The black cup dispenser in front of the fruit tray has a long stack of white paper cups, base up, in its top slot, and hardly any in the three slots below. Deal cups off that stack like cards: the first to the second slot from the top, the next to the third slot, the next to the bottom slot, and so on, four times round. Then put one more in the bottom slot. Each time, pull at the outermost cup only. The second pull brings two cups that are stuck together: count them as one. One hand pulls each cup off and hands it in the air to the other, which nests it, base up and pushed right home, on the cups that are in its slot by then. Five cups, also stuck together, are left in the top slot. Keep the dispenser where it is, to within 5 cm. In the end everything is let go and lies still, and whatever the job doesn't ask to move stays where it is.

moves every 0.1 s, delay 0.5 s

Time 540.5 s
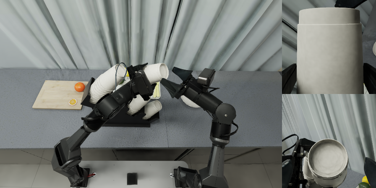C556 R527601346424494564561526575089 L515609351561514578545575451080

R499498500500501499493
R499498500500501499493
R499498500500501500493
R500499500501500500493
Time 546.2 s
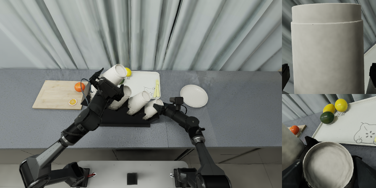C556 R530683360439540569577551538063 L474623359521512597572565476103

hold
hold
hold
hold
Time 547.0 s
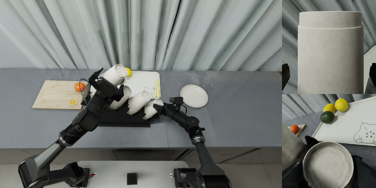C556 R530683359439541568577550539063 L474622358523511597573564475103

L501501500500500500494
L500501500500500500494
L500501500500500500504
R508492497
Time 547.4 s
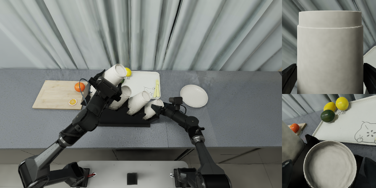C556 R530684359439541567577550540090 L474622358523511597573564475081

R514486494
R525471496504501500500 L503496500
R531458499508501500500 L506492500
R530441501513500500500 L514480500
R525430500516499500500 L522472501
R514422497516497500500 L528466500499499501500
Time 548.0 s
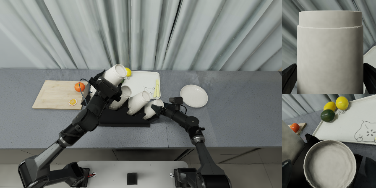C556 R531683359439541567577551539091 L474622358523511597573564475080

R506419493516496501500 L530465499
R497419489515496502500 L525470499
R492420487514496503500 L519476499
R486421486513495504500 L520484498499505503500
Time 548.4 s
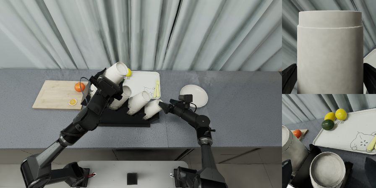C556 R540670358439536570577547543091 L476617358524510597574563476080

R482421485512495505500 L523489496499509504500
R478423486510495505500 L533497492498518506500
R475426487508495506500 L542503489498525508500
R477437492506496506500 L545510487497529509500
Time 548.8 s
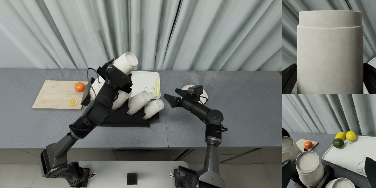C556 R540644356434524571574538556091 L486605358522510597574563476080

R478446497504497507500 L546514487497530508500
R484462505503500507500 L536510488498525505500
R490474512502502507500 L526505489499520503500
R498483517501505506500 L514496491501512499500
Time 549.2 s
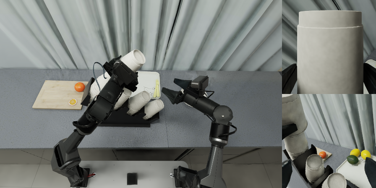C556 R532619348426514566567529569091 L494603357532514594568566467080

R504486520502506506500 L507490491502508497500
R508487519502507507500 L504488492502505496500
R508487518503507507500 L503487493502504495500
R508486518503507507500 L503487493502504495500
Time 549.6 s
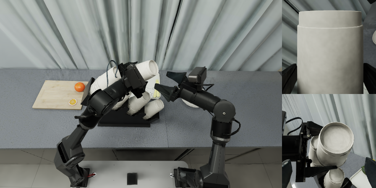C556 R521604342420511558559526576091 L506611355554526580548569446080

R508486517503507507500 L503487492502504495500
R508487515503506506500 L502488493502503496500
R506489511502505505500 L500490495502502497500
R504492506502504504500 L499492496
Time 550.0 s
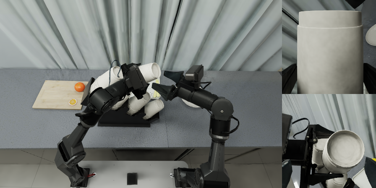C556 R519604342419513557558527577091 L508613354557528577543570443080

R503494502501502503500 L499496497
R501497500 L499497498
hold
hold
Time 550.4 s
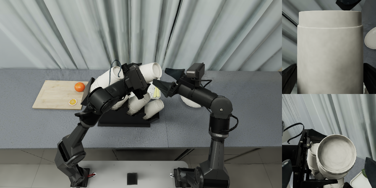C556 R521602346421509560560528575091 L509611353560526576543569442080

L501502500
L501502500
hold
hold
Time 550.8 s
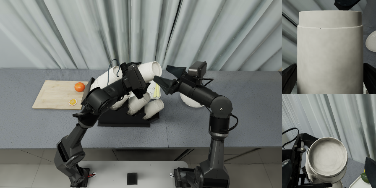C556 R521601347422506562561529574091 L509609352561524576544569443080

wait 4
R492501504501501499495
R483502509501501499495
R481502512501502499493
R485503515501502499493
R492502512501502499493
R497501508501502499493
R499499504501501499493
R500498502501501500493
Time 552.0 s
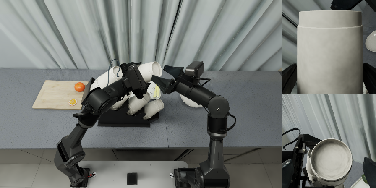C556 R518601347422506562561528574086 L509609352561524576544569443080

R500498502501501500493
R500499501501501499493
R500499501501501499493
R500499500501501500493
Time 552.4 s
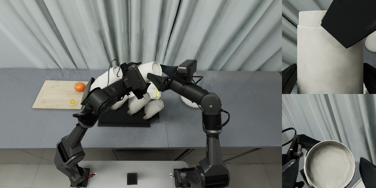C556 R515602350422507562561529574075 L509609352561524576544569443080

R500499500501500500493
R500499500501500500495
R500499500501500500491 L498500499500500500524
R500499500501500500491 L498499497500500500524
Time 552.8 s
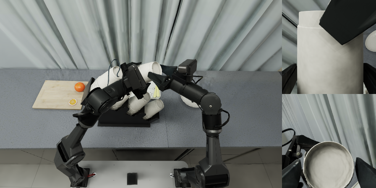C556 R515602351423507563562528573065 L509609352561524576544569443080

R500499500500500500491 L490495488500499500515
L482490478
R501505503495502499490 L469492472500496498500
R502511506491504498490 L460496472501492498500
